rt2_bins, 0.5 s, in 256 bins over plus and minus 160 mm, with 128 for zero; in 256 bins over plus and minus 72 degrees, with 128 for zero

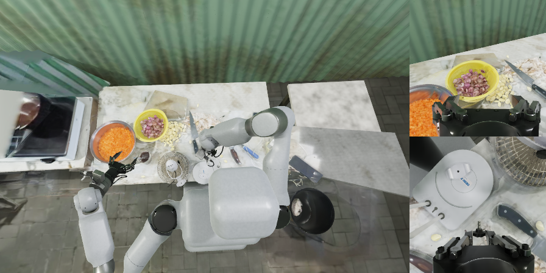R 322 24 97, 0 -1 -100, 61 79 0, 21. L 297 439 274, 76 -32 -57, -39 -92 -1, 88. Camera 37 47 1308, 31 0 -95, -5 -100 -1

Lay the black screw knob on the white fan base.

0 87 156 93 128 128 155 222 128 128 128 128 128 128 0
